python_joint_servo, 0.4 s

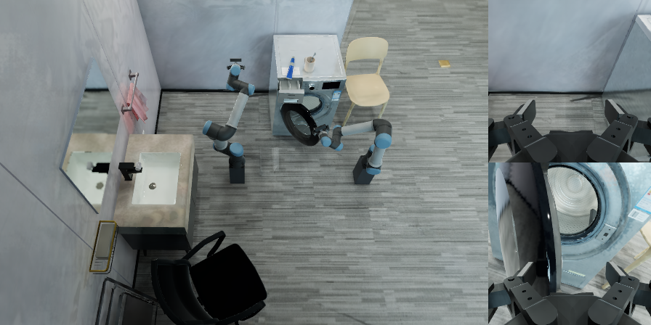R joints -103 -84 119 -150 -148 39, 187 -117 579, 87 3 -48, 21 -92 34, 85. L joints 154 -107 77 -106 -70 -17, 499 603 983, 76 0 -64, 1 -100 0, 85. Camera -1782 527 3286, 51 0 -86, 1 -100 0
right.servo_j([-1.792, -1.460, 2.081, -2.622, -2.579, 0.683])
right.gripper.move(0.085)
left.servo_j([2.694, -1.874, 1.343, -1.859, -1.230, -0.302])
left.gripper.move(0.085)

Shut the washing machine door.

right.servo_j([-1.842, -1.485, 2.147, -2.758, -2.579, 0.546])
